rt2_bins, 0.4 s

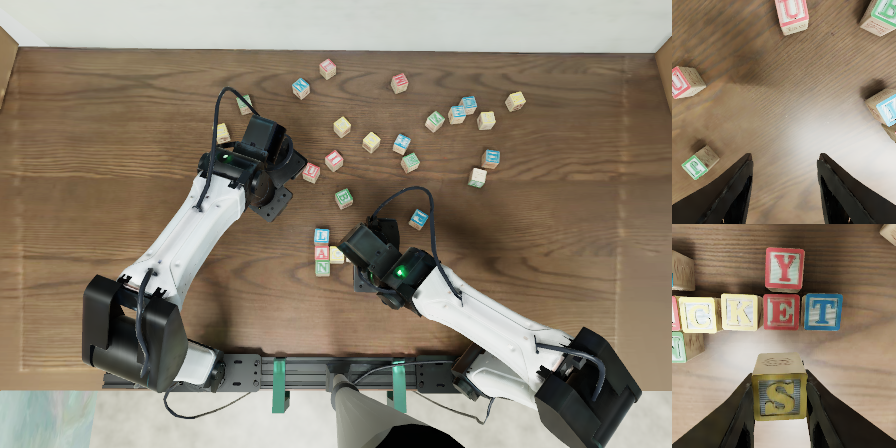R 197 -67 76, 27 8 -96, 3 -100 -8, 29. L 327 138 123, 23 -5 -97, -62 -78 -10, 43. Camera 29 18 909, 30 -1 -95, 1 -100 1

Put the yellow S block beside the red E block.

0 128 128 121 123 132 129 209 128 128 127 128 128 129 144
